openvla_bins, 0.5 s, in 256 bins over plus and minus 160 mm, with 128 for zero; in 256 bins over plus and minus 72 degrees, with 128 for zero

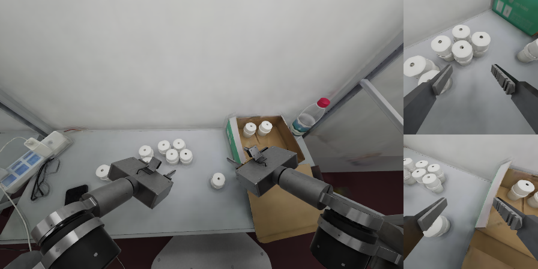R 122 67 504, -44 -20 88, 84 -44 32, 66. L -123 109 507, 31 -8 95, 86 44 -24, 60. Camera 584, 4 -54 -84

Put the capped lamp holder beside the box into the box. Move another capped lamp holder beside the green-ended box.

96 186 121 125 120 112 215 71 118 133 129 112 103 194
